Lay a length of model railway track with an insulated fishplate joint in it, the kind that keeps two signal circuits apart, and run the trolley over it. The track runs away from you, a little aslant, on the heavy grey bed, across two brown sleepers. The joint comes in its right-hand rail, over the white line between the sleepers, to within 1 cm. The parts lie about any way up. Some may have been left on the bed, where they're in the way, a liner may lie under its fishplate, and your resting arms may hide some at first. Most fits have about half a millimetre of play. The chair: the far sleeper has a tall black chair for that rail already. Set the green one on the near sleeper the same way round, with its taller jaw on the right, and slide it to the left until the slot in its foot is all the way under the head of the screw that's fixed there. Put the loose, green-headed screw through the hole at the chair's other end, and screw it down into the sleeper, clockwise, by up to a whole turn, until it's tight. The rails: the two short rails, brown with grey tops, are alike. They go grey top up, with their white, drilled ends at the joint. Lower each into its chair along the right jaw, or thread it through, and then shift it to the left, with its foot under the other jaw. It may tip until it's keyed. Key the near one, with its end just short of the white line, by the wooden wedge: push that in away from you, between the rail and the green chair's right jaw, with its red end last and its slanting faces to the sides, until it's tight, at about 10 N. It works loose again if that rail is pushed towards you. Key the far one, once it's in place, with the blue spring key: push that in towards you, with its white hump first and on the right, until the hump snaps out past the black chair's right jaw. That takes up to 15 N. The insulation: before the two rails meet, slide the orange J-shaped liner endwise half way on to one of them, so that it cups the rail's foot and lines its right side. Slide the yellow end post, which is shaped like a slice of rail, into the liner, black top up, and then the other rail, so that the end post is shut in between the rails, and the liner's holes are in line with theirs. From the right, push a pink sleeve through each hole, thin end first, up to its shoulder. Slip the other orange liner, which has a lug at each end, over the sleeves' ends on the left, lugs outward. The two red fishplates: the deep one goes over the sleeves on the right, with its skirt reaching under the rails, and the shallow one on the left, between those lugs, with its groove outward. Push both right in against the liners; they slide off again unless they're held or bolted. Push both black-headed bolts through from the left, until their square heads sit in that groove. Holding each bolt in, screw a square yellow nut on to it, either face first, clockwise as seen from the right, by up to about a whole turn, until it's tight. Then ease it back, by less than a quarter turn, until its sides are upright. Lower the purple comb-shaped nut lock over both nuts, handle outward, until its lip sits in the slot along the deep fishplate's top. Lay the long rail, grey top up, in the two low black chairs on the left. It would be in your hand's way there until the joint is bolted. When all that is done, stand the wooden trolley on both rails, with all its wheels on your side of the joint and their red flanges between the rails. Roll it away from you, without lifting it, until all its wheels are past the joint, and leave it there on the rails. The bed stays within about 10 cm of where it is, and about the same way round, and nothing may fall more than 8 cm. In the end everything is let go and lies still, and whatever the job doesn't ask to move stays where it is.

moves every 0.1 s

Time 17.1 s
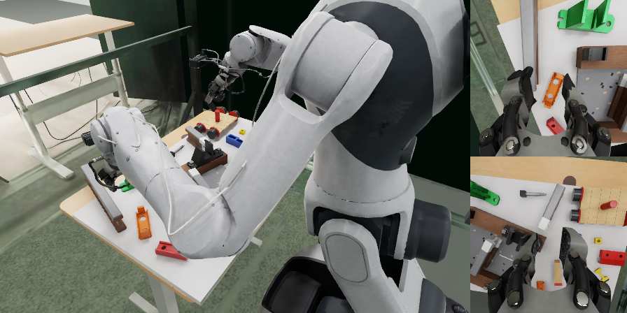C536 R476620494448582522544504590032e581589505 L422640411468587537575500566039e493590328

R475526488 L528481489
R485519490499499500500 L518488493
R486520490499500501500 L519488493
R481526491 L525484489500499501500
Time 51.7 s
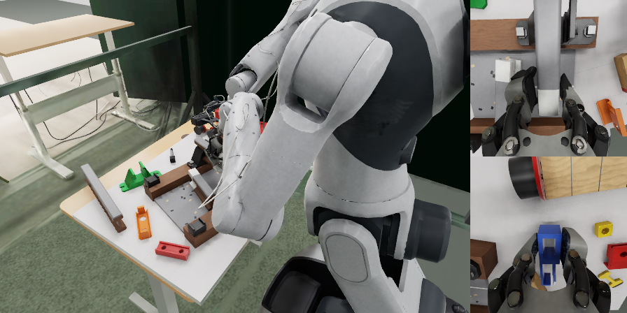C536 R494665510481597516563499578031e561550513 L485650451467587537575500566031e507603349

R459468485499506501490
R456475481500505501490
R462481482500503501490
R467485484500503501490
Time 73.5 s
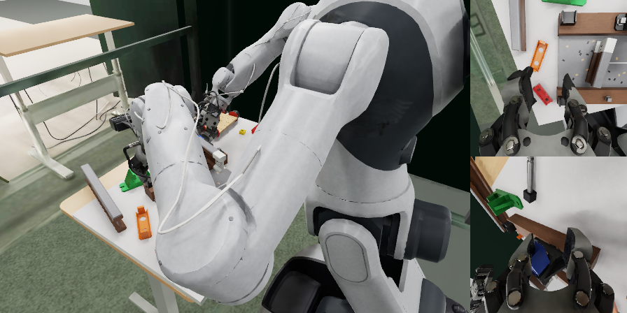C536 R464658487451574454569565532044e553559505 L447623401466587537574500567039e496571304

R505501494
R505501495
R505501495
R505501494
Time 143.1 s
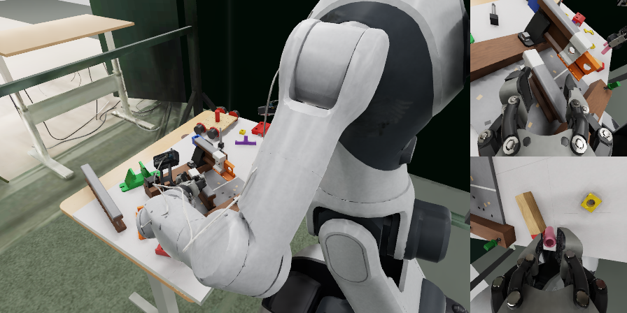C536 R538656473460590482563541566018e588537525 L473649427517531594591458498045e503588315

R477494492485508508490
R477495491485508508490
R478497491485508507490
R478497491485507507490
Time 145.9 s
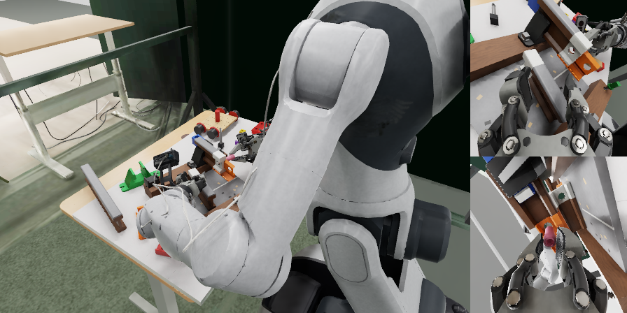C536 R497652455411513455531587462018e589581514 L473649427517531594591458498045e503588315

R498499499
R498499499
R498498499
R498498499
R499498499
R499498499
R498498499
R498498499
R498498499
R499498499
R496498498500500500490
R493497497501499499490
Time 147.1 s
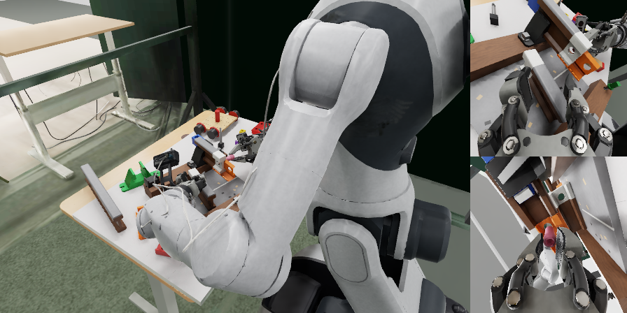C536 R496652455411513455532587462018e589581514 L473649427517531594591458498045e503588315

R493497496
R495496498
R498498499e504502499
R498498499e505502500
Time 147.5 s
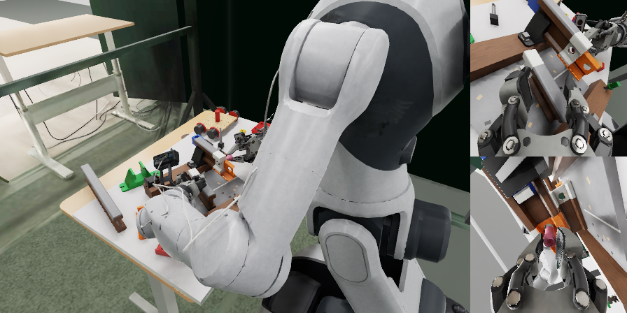C536 R495651454412514454533587463018e589581514 L473649427517531594591458498045e503588315

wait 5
R500500501
R499500500
R497500498
R496500497
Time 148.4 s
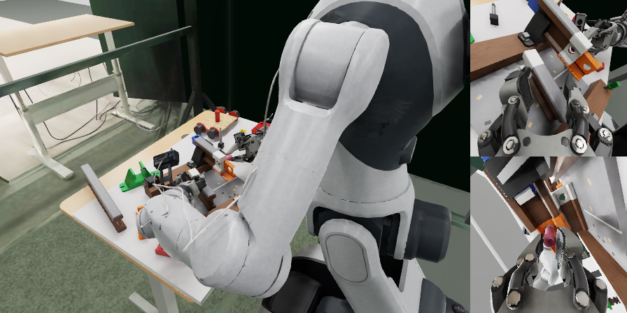C536 R494651454412514455532587463018e589582514 L473649427517531594591458498045e503588315

R496500496e504506497
R496500496e505506497
R497500498
R498500499
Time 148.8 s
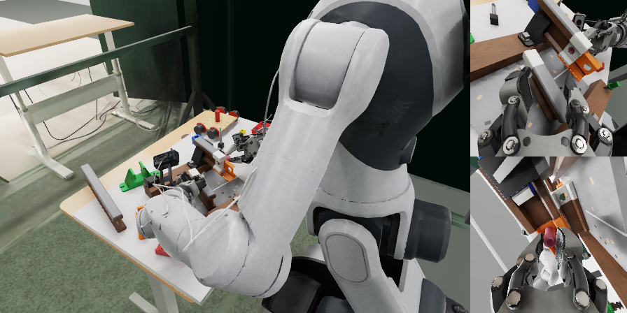C536 R493651453412514455533587463018e590583513 L473649427517531594591458498045e503588315

hold
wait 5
R498500498
R496500496
R495499495
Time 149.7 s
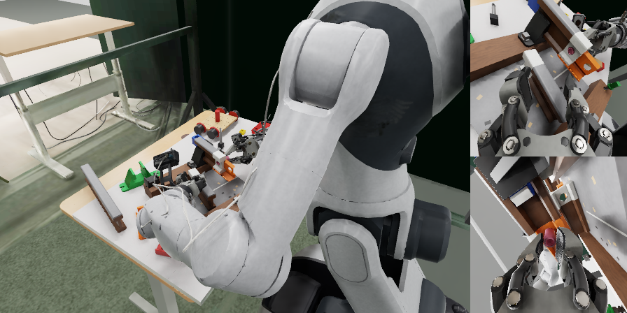C536 R492651452412514455533587463018e589584512 L473649427517531594591458498045e503588315

R496499496
R498500498
hold
hold
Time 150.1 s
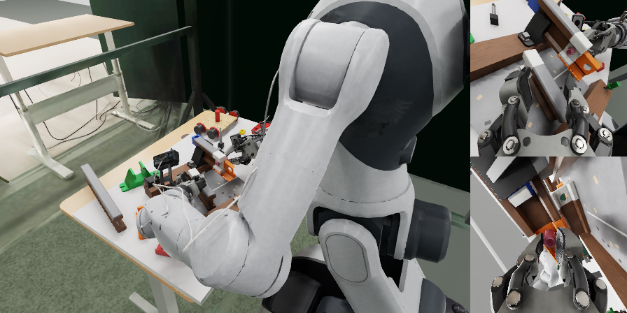C536 R491651451412514455533587463018e588584512 L473649427517531594591458498045e503588315

hold
R500499500500499501514
R500499500500499501510
R500500500500500500508
hold
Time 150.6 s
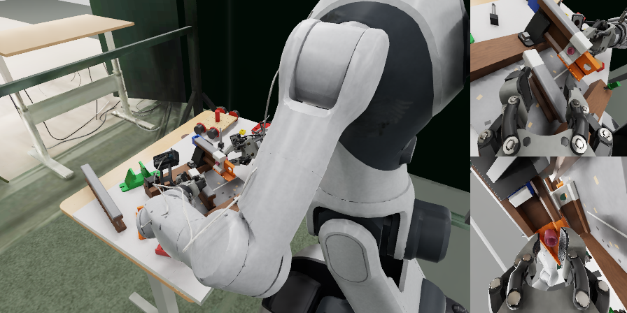C536 R491651451412513454532587463027e589584512 L473649427517531594591458498045e503588315

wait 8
R506499504
R513498507
R517499512501501497473
R515500512500501495473
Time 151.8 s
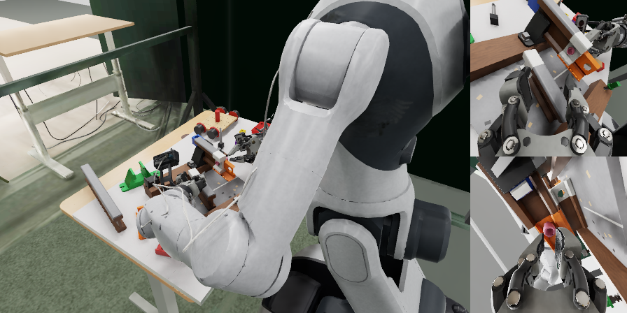C536 R496651453412516455535586463008e592582514 L473649427517531594591458498045e503588315

R511499511500501496485
R502502509500502491500
R495504506500503487500
R493499504500503491500e502494504
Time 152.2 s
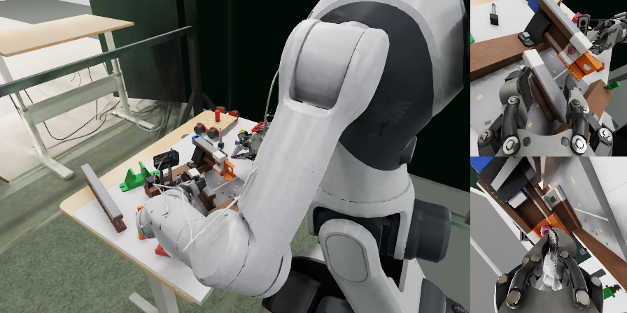C536 R497652455414528457546580462000e594578517 L473649427517531594591458498045e503588315

R494499503500503492500e502496503
R494502504500503491500
R492501503500502492500
R491500504500502492500
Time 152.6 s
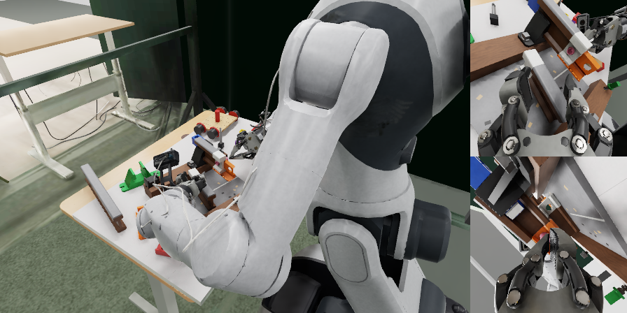C536 R495654456417540460555573459000e593577518 L473649427517531594591458498045e503588315

R494498502500501496500
R496496501
R498498501
R498498501
R498498501
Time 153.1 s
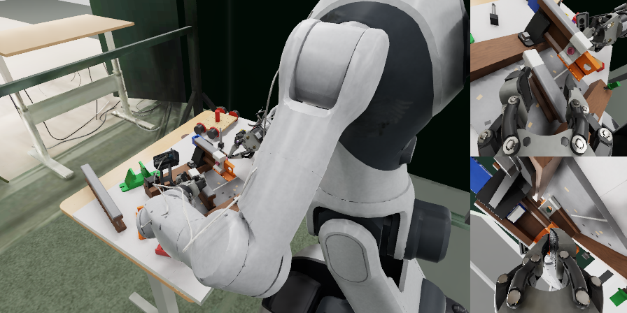C536 R494654457418541460556572459000e593576518 L473649427517531594591458498045e503588315

hold
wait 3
R497499497
R494498494499499501500
R495497495
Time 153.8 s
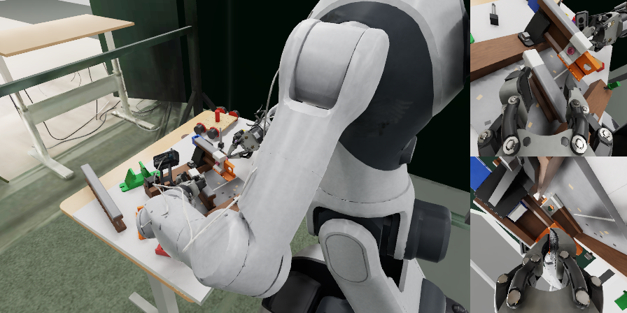C536 R492653455418540460556572459000e592576517 L473649427517531594591458498045e503588315

R496500497
R496501496
R496501496
R497501496
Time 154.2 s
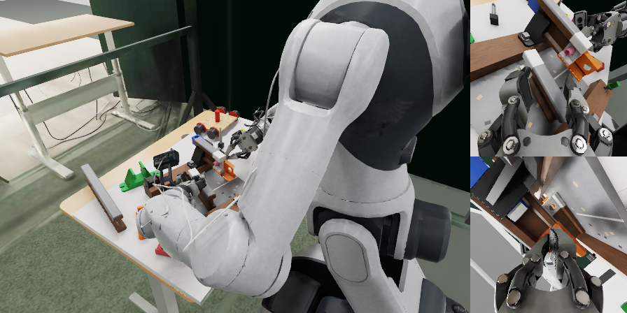C536 R490652454418540459555573459000e590577517 L473649427517531594591458498045e503588315

R496502496
R497502497
R499501498
R500501498
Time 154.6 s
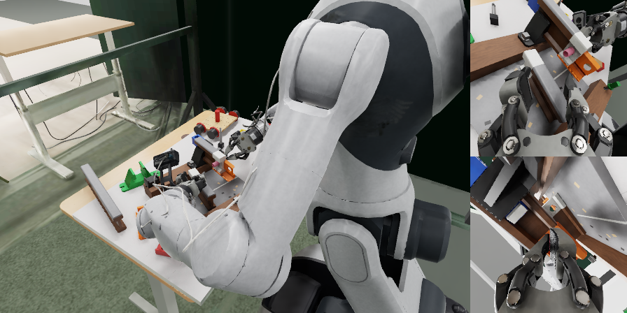C536 R489653453418540460555573459000e589577517 L473649427517531594591458498045e503588314

R500500498
hold
hold
R500500498
R500500498
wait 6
R499500498
R499500497
R499500497
R499500497
R499500497
R499499497
R499499497
R499499497
R499499497
R499499497
R499499497
R499499497
R499499497
R499499497
R499499497
R507496502 L493492493493496501500
R515494507 L485485486487491503500
R521496517500504496540 L484479483486490504500
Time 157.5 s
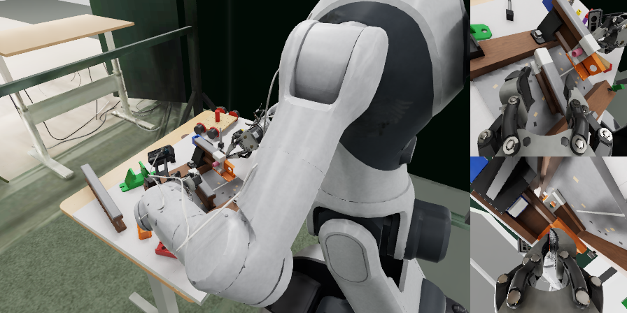C536 R492651455418541460556572458005e592576518 L468646423507543590591461512045e502582308

R523501524500508491540 L487480482485490503500
R522503526499510488531 L486479483485491503500
R520506528499511487512 L486479483486491503500
R519506528499512487500 L485479483486490503500
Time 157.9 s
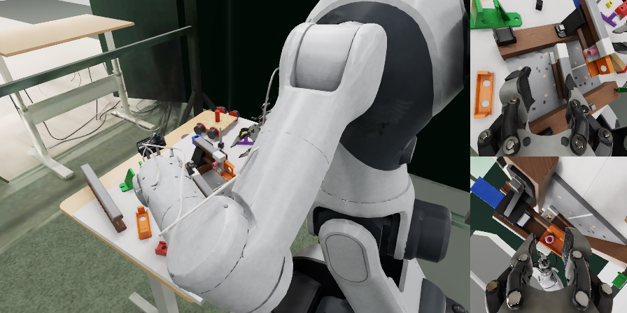C536 R501653464421554471561561449040e600571521 L461639415491563577589470535045e499570301

R518505529498512486500 L485480483486491503500
R518504528498512486500 L485479484486491503500
R517504529499512487500 L484479484485490503500
R518504528499511487500 L483477486486490504500
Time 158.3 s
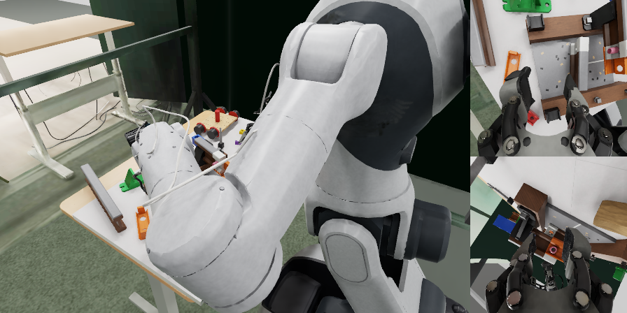C536 R509656475430569482562546436040e606566523 L454632407477578558582483554045e496562299

R518504529499512487500 L482476487487491504500
R517504528499512487500 L482477486486491504500
R517505527499512487500 L481477486486490504500
R517504528499512487500 L491485495493495502500
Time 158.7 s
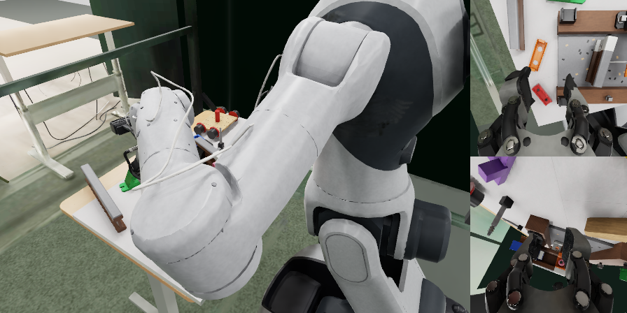C536 R516658486444582491558532425040e609563524 L447624401467586538574499567045e492560301

R518504528499511487500 L498493503
R517504529500512487500
R517504529500512486500
R517504528499512487500
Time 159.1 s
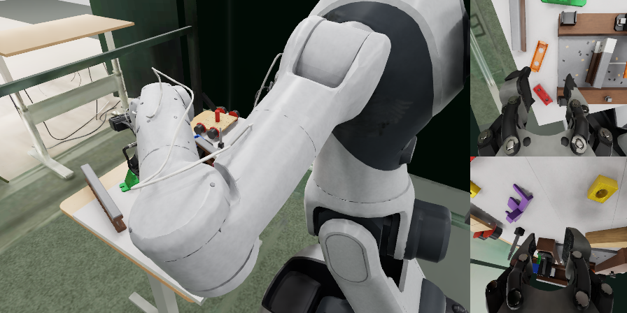C536 R524660496461592498550519415040e610561524 L446623401466586537574500567045e491561302

R516504529499512487500
R517505529499512486500
R516504529499512487500
R508502517500507493500
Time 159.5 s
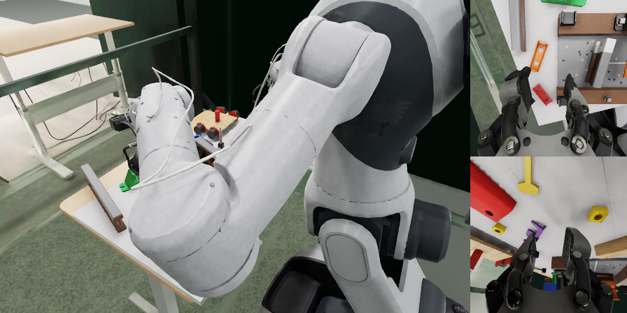C536 R531662506479598501538509408040e609560524 L447623401466586537574500567045e491561302

R507502515500506494500
R511504516499507492500
R510503519500507492500
R505501511500504495500
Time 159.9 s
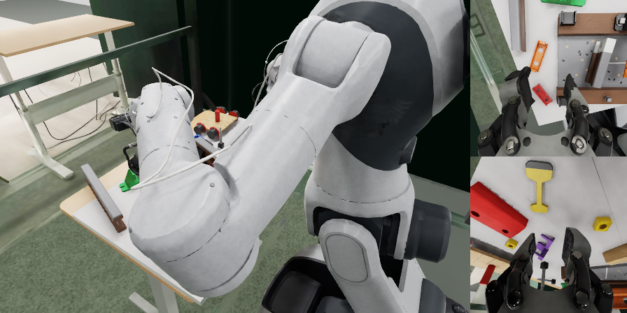C536 R535663512489599501530504405040e608559525 L447623401466586537574500567045e491561302

R503501508500503497500
R506502508500504496500
R506502509500504496500
R504501508500503497500
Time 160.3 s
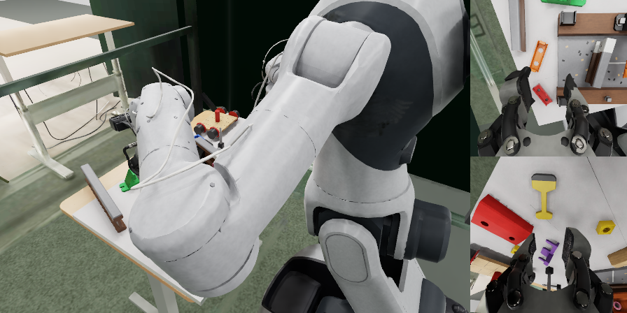C536 R537664514495600501526502403040e607560525 L447623401466586537574500567045e491561302

R504501508500503497500
R504501507499503496500e501506498
R504501507499503496500e501507498
R504503504500502498500
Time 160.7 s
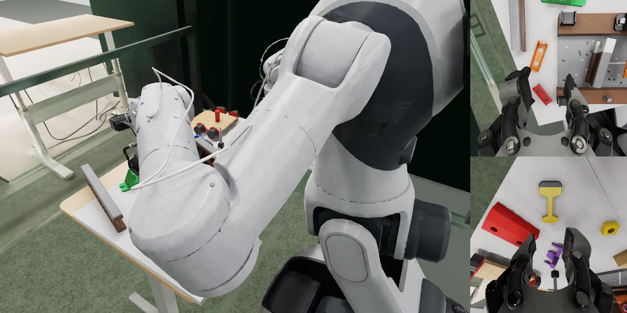C536 R538664517499600501522501402040e606561524 L447623401466586537574500567045e491561302

R504503501
R503502501
R502502501
R502502501
R502502500
R502502500
R502502500
R502501500
R502501500
R502502501
R502502501
R502501501
R502501500
R502501500
R502509500
R502515501
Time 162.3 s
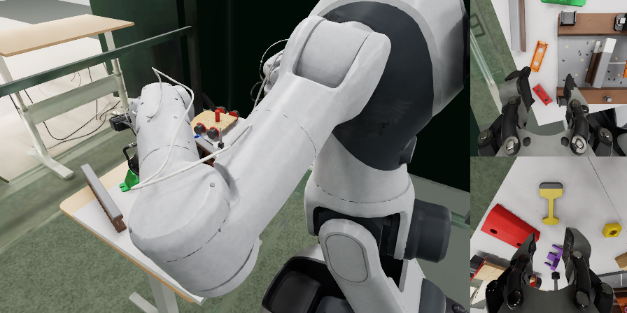C536 R538666517499600501522501402040e606562524 L447623401466586537574500567045e491561302

R504517500
R504514499
R503509499
R503507500
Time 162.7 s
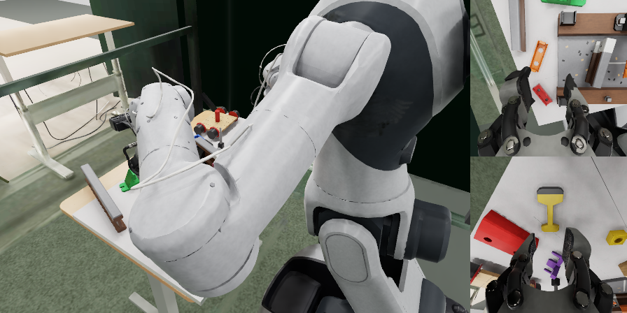C536 R538669517499600501522501402040e605564524 L447623401466586537574500567045e491561302

R503508500
R504510500
R503510500e502509497
R503510500e502509497
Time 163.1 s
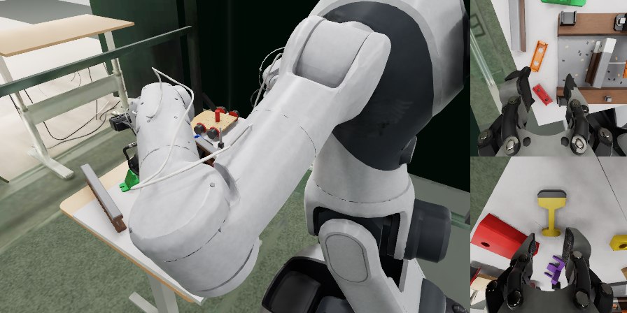C536 R538672517499600501522501402040e604565523 L447623401466586537574500567045e491561302

R503507498
R503504499
R502502500
R502502501500500500460
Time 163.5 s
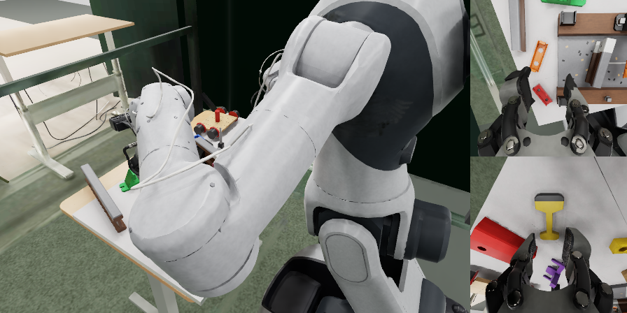C536 R538673517499600501522501402034e604567523 L447623401466586537574500567045e491561302

R501501501500500500460
R502502501500500500473
R502502501500500500475
R502501501500500500475
R502501501500500500475
R503502501
R503502501
R503502501
R503501501
R503501501
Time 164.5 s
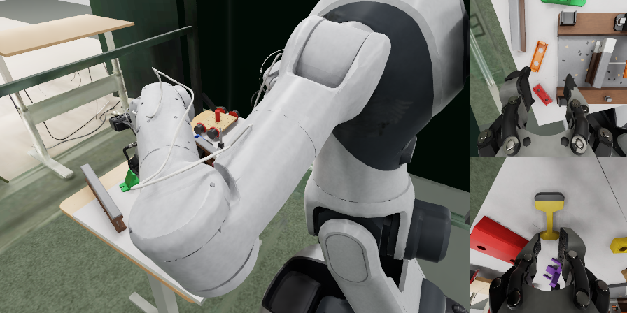C536 R538673517499600501522501402025e605566523 L447623401466586537574500567045e491561302

R502501501
R502501500
R502501500
R502501500
R502501500
R502501500
R502501500
R502501500
R502501501
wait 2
R500491499 L507497513501506499478
R500481498501499500490 L514494526502513498478
R495478499 L512494526502512498487
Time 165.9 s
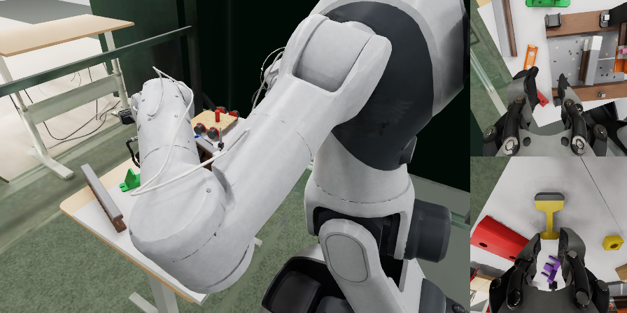C536 R539670516500600501523501403025e606565523 L451622407473587542582497558025e490564305

R490481497504494503490 L511493526502511498500
R488484493507490505490 L513493530502513498500
R490487491506490505490 L511493526502511499500
R491488490506490504490 L512493526502512498500
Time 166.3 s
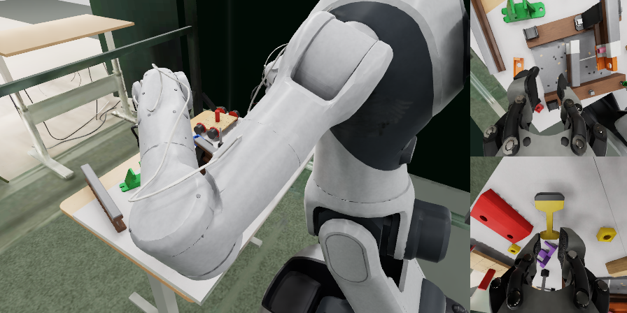C536 R536664513494599509535511407025e607563524 L456619418484586548590494542024e487570312

R489486490507489504490 L514493530502514497500
R490488489506490504490 L511494527502511498500
R490488489506490505490 L512494527502511498500
R489487488507488505490 L515493529502514498500
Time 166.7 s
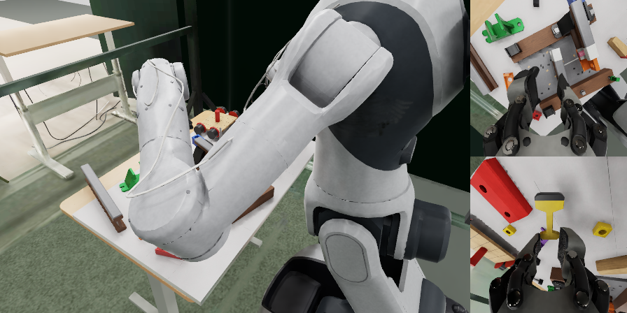C536 R533660509486597517548522415025e607563524 L463617430496585552597490524024e483575321

R490488490506490504490 L512493526502512498500
R490488490506490504490 L511493526502511498500
R488487488508488505490 L514493530502513497500e486498527
R489488488506490504490 L513494527501512497500e485494524
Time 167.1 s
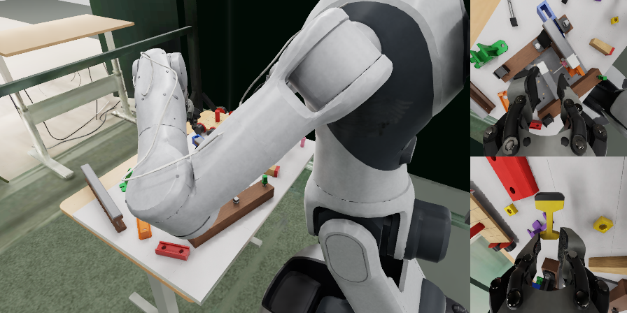C536 R529656505477594524558533426025e606562524 L469614441509584554599485506024e479577332

R490488487505490504490 L511494526501512499500
R488486488507488505490 L514493529502514498500
R490489488506489504490 L513493526502512497500
R490489488506490504490 L511494526501511498500e489491526
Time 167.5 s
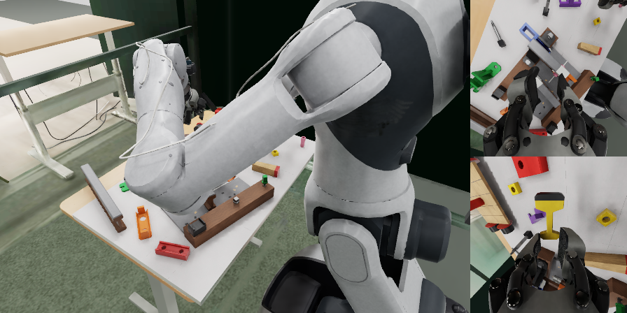C536 R526651501468590529566543439025e605562524 L475611451522582553598482487024e475576343

R489487488508488504490 L514494529501513498500e488487530
R490488488506489504490 L512494526502512498500
R490488488506490504490 L512503524501508498500
R488487488507488505490 L514513526501507499500
